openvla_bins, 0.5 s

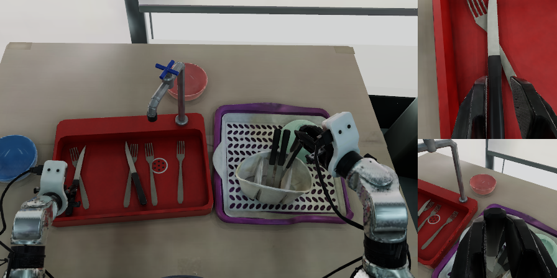R 181 -13 690, -52 -52 68, 84 -45 30, 17. L -343 119 883, 0 -19 98, 100 6 2, 21. Camera 885, 6 -52 -85

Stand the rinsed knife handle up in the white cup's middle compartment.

128 128 128 127 128 129 0 128 128 128 128 128 128 64
